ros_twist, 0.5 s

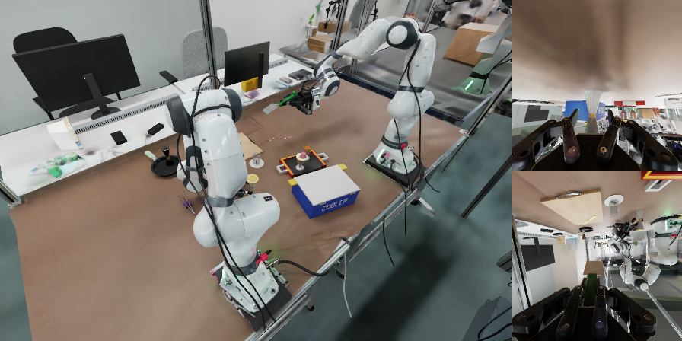R 505 -163 276, 22 98 1, -97 21 7, 20. L 290 247 53, -54 -74 -40, 81 -58 -2, 62. Camera -352 753 964, 55 -46 -70, -64 -77 0

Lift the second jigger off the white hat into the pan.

right_twist: {linear: {x: 0.000, y: 0.000, z: 0.000}, angular: {x: 0.00, y: 0.00, z: 0.00}}
right_gripper: {position: 0.000}
left_twist: {linear: {x: 0.000, y: 0.000, z: 0.000}, angular: {x: 0.00, y: 0.00, z: 0.00}}
left_gripper: {position: 0.062}
